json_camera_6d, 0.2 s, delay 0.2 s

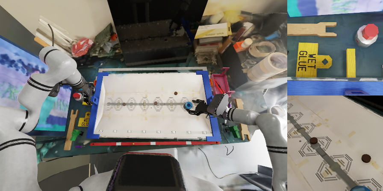R 278 61 684, -45 -9 89, 61 -75 24, 60. L -283 9 648, -9 35 93, 2 -94 35, 55. Camera 750, -6 -35 -94
{"right": {"position": [0.278, 0.061, 0.684], "rotation": [-0.646, -0.653, -0.396, 0.613, -0.753, 0.239], "gripper": 0.060}, "left": {"position": [-0.283, 0.009, 0.648], "rotation": [-0.995, -0.050, -0.080, 0.019, -0.936, 0.351], "gripper": 0.055}}

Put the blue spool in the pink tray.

{"right": {"position": [0.266, 0.059, 0.702], "rotation": [-0.642, -0.655, -0.398, 0.618, -0.750, 0.235], "gripper": 0.019}, "left": {"position": [-0.283, 0.009, 0.648], "rotation": [-0.995, -0.051, -0.081, 0.019, -0.936, 0.351], "gripper": 0.056}}
